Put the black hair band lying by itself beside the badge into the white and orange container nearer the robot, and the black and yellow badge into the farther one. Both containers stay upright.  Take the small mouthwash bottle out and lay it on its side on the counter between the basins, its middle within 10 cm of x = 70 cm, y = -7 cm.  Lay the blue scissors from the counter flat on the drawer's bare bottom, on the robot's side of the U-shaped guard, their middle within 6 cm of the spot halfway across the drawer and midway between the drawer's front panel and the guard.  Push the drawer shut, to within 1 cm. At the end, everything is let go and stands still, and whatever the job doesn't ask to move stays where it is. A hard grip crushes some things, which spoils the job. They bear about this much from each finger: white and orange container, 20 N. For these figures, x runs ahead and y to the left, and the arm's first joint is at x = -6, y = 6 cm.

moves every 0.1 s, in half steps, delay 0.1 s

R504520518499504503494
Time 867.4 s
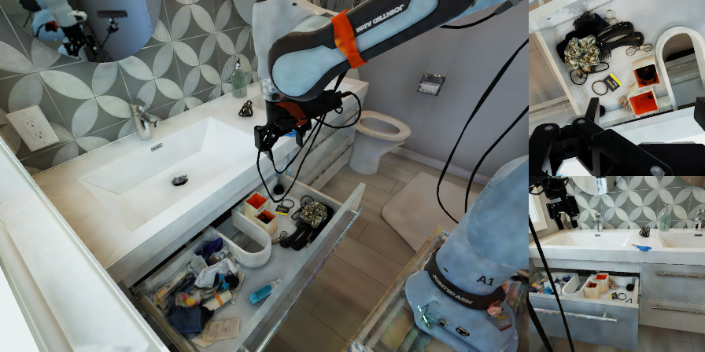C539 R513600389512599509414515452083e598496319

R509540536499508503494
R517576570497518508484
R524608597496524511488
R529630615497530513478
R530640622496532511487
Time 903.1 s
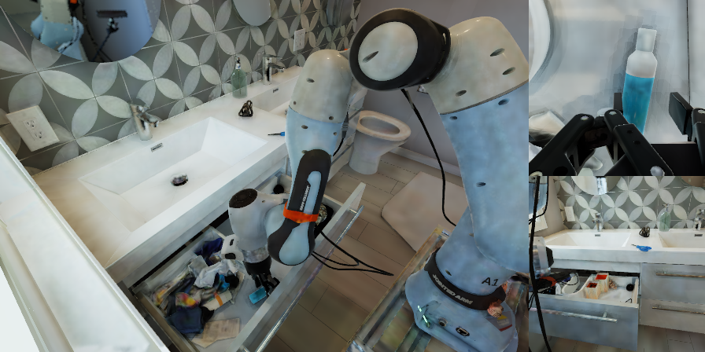C539 R499694343515598487564481426044e548531361

R489518501502506504500
R493512504502506504500
R493510504504506503500
R495510503504504503500
R495510503
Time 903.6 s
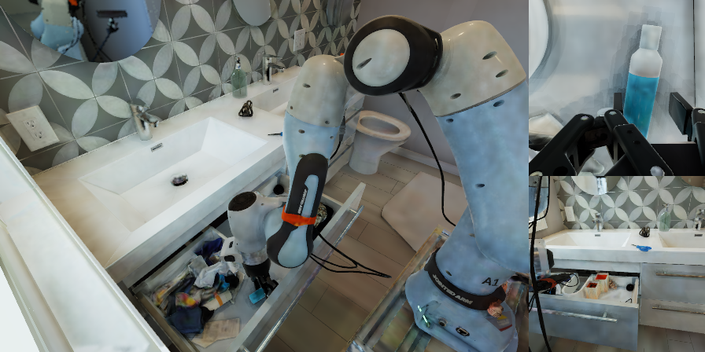C539 R499695343514598487563481425044e547533361

R496510502
R498508501
R498506501
hold
hold
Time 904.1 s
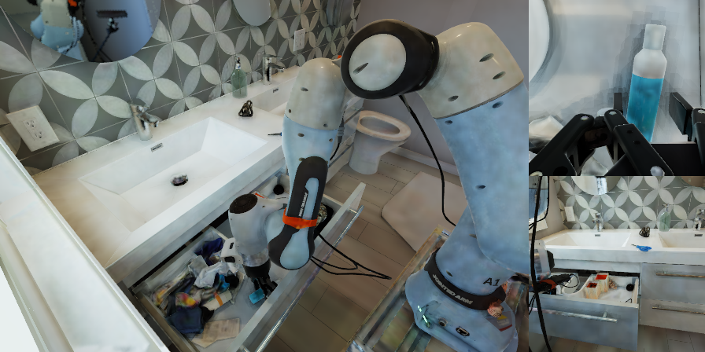C539 R498696344513598488562482424044e546533361

hold
hold
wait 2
R502498499500500500460
R502498499500500500460
R502498499500500500460
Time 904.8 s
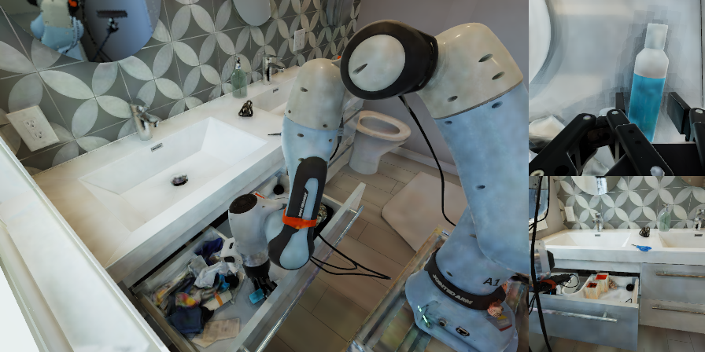C539 R498696344513598488563483424036e546534361

R502498499500500500468
R502472499500500500472
R502446499500500500472
R502396508500500500472
R506350517
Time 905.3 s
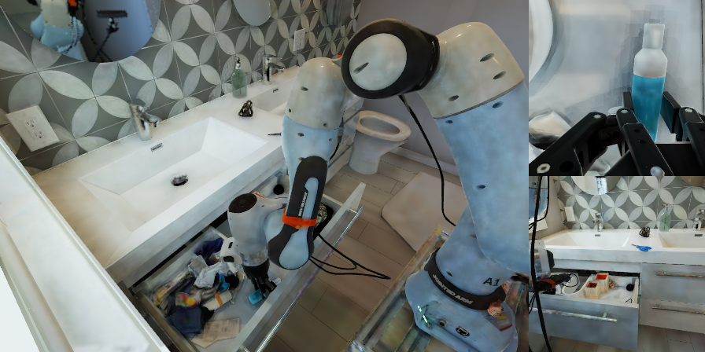C539 R496694343512599488563483424027e549530360

R513320545502502499490
R523308569506502499490
R531316594509502500490
R536330603512502501490
R536340607512502501490
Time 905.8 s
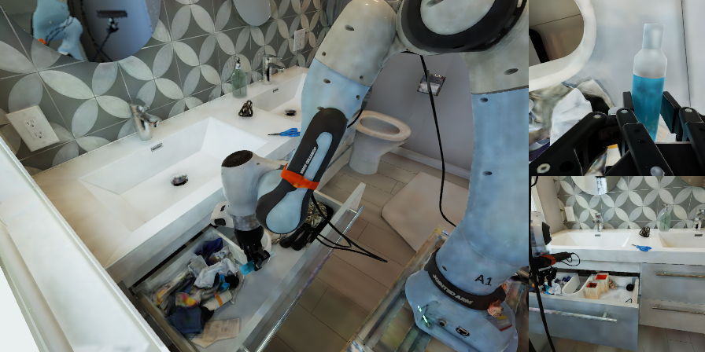C539 R492664356508599491559488420027e565514356

R532348605512502501490
R530352604510502502490
R525352604510502502490
R520358611510502502490
R516364617508502503490
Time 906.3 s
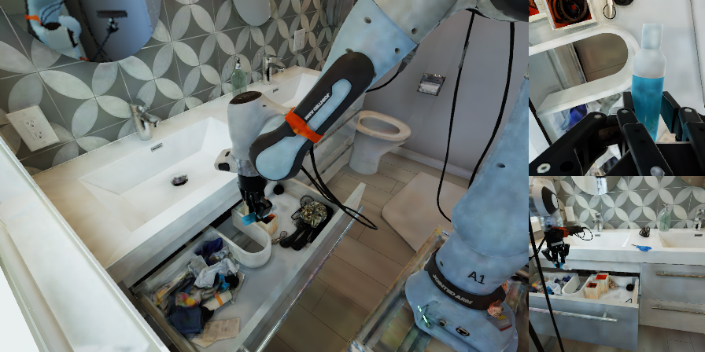C539 R493638378504600499555497417027e578503345

R516378626508502503490
R517392632506502504490
R520412642504502504490
R519426649504502504490
R521446657504502504490
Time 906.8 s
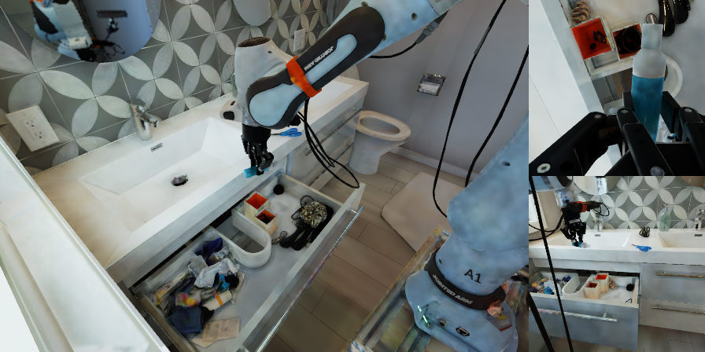C539 R495619405500600508551507414027e583501342

R519462663504502503490
R518484665504500503490
R515500669502500504490
R513510673502500504490
R510514676501500506490
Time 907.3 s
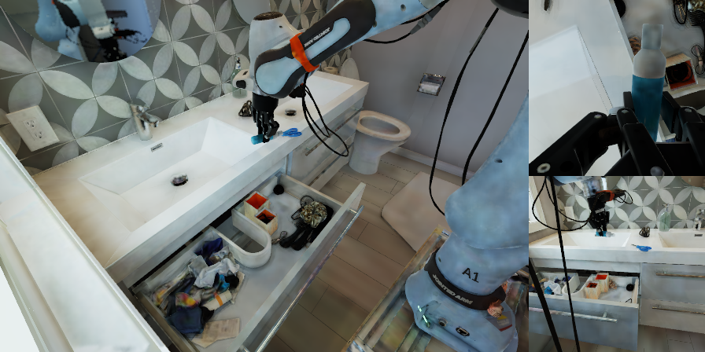C539 R500613437497599516547515413027e584504353

R508512677503500505490
R507512680504500507490
R505510681504500507490
R504510679504500507490
R505524658504500507490
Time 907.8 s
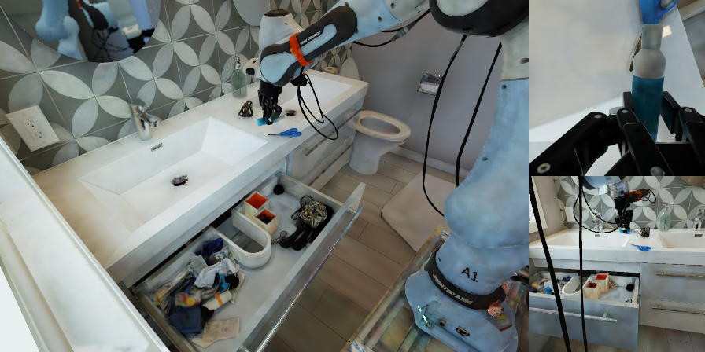C539 R503614469494597522542522412027e582514369

R505536636503500505490
R502558593
R497572562
R494574537496494502490
R494568523498494501490
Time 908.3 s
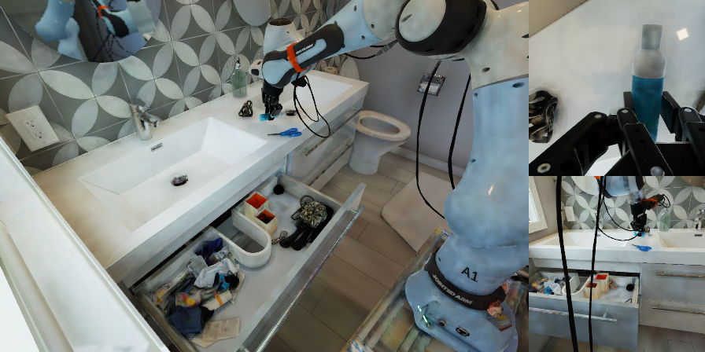C539 R504624485493597523540524411027e580525380

R495550516498494501490
R496532513
R497514513
R499504512
R501502511501496502517
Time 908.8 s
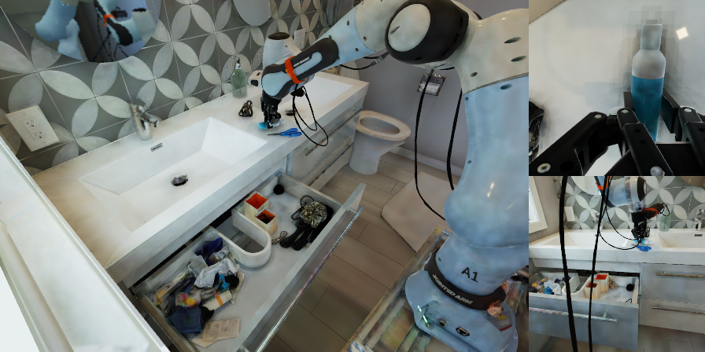C539 R503631486493597523540524412026e579529383

R503502510501496502517
R503502510500496500517
R504504509500496500511
R504504507
R501504506
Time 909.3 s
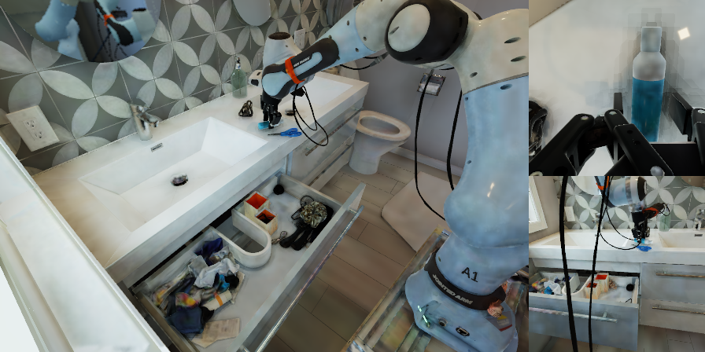C539 R504630487492597523541524412044e579529383

R499502503
hold
hold
hold
hold
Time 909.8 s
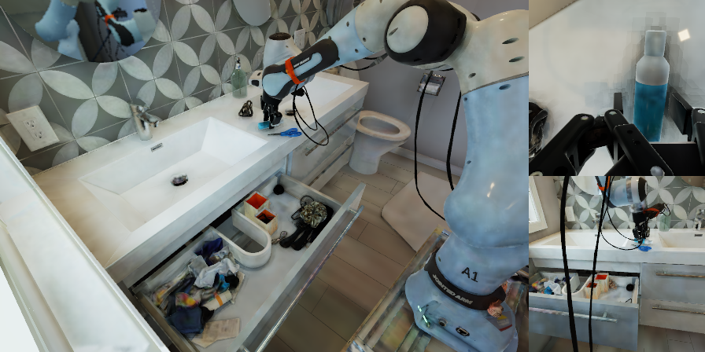C539 R504631487492597523542524413044e579529384

hold
R501482493
R504464489
R523448475492506502506
R545438460485510501506
R586444439473518500516
R618454423464526500511
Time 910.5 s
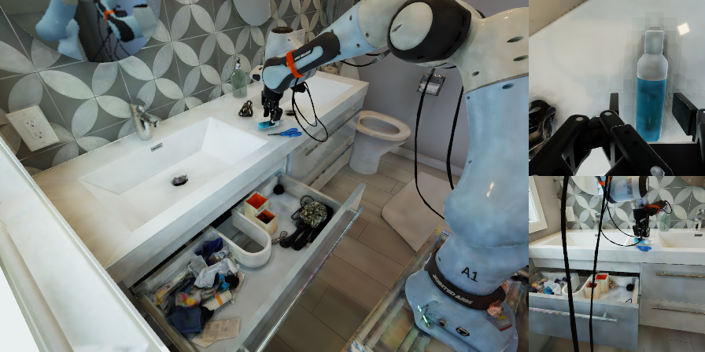C539 R506625487490598519537521410052e581527382

R626470417463526498516
R619478416465524497508
R591486423472518498510
R566488431477514498500
R541490444485508496500
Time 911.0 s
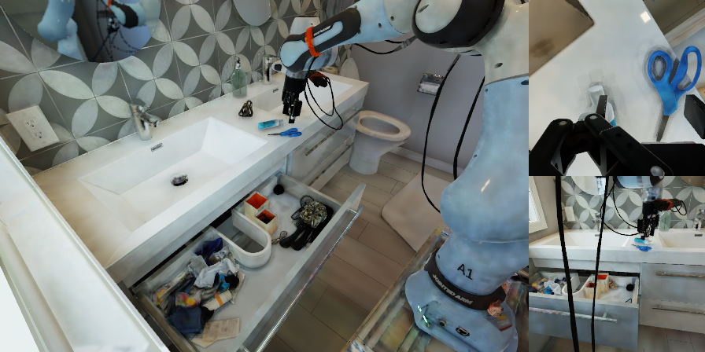C539 R524622479490599502523504403071e588521379

R525490452489504496500
R515490459494502496500
R514490462494500496500
R516488465
R517488467
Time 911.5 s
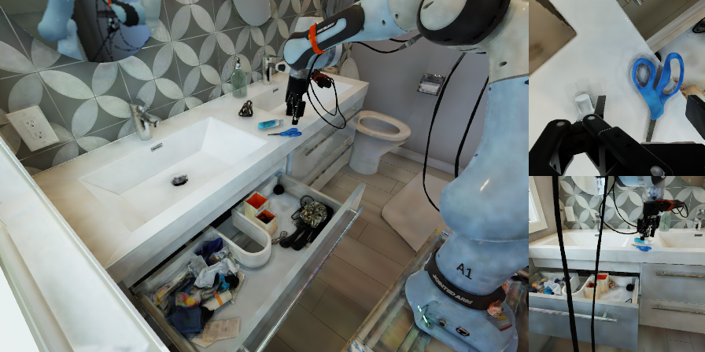C539 R526622477490600499522501402071e589519378

R515488472
R511490481
R505494488
R503500496
hold
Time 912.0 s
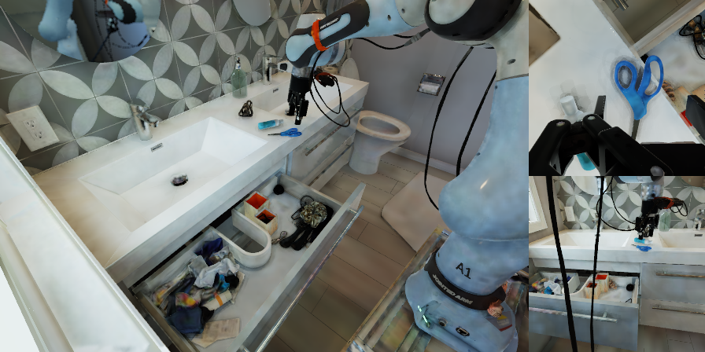C539 R528620473492600497522499402071e590517376

R497504504
R496504506
R496502506
R496502506
R496502506
R496502506
R496502506
R496502506
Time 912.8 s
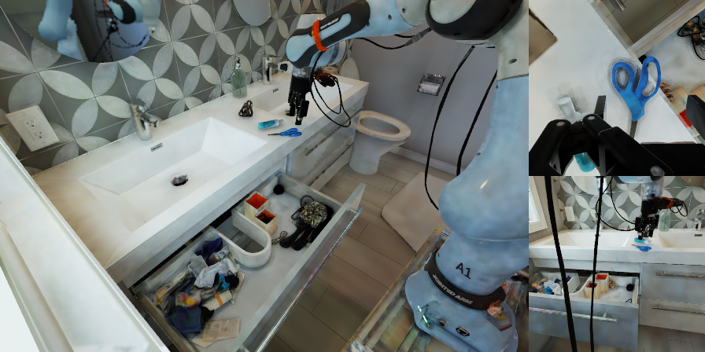C539 R528620472492600497521499402071e591517376

R499524507
R502544508501502502500
R504560507
R506570508
R509564504
R509552504
R509536504
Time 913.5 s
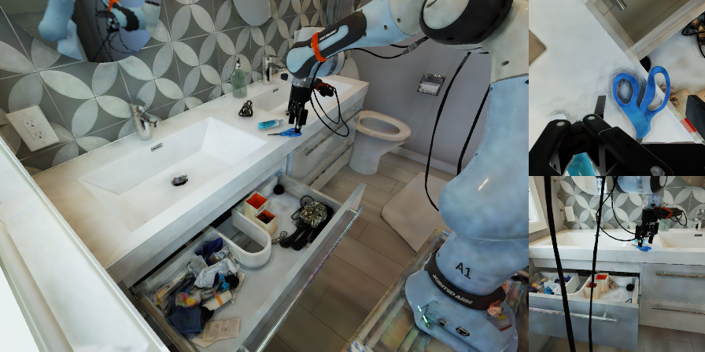C539 R528631473490599496520498402071e591520379

R509524504505500497500
R509514504506498495500
R509508504506498495500
R509506504506498495500
R509506504504498496500
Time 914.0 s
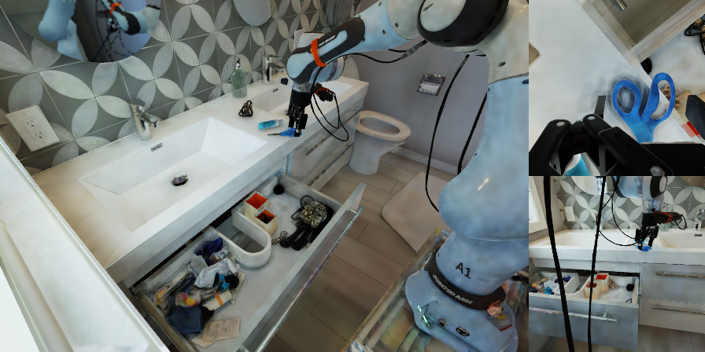C539 R528633473490599496520498402071e591521380

R509506504504498496500
R508506503504500496500
R505504502
hold
hold
